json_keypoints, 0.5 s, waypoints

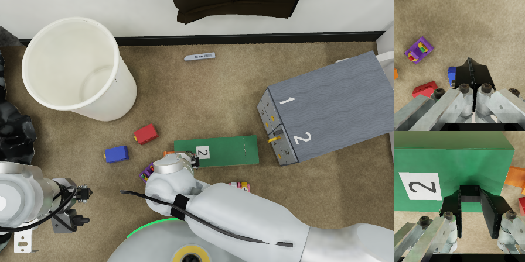R 385 97 71, 34 3 -94, -9 100 0, 22. L 266 329 190, 1 0 -100, -9 100 0, 0. Camera 306 1 860, 19 8 -98, 3 -100 -7
{"right": {"points": [344.5, 92.7, 183.8, 387.1, 75.7, 71.0, 383.2, 117.3, 70.9]}, "left": {"points": [264.1, 329.1, 309.6, 264.7, 338.8, 189.6, 266.5, 318.9, 189.7]}}

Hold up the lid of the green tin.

{"right": {"points": [347.5, 62.2, 219.2, 387.1, 75.2, 105.8, 384.6, 103.0, 111.7]}, "left": {"points": [265.7, 328.8, 309.3, 265.1, 339.0, 189.3, 266.8, 319.1, 189.3]}}
